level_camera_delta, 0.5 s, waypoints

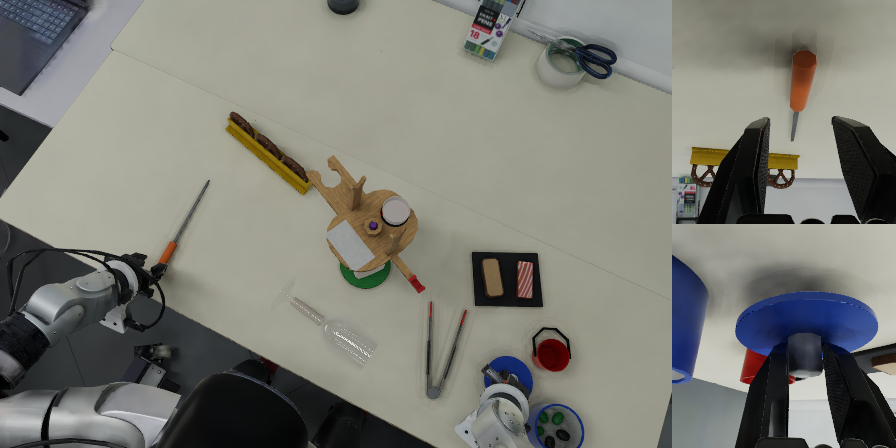R 277 897 47, 38 82 43, -73 -1 68, 18. L -309 890 234, 21 82 53, -93 0 38, 34. Camera 940, 0 95 32, 100 0 0

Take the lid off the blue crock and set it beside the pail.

R498517501500498500482 L500500500500500500501
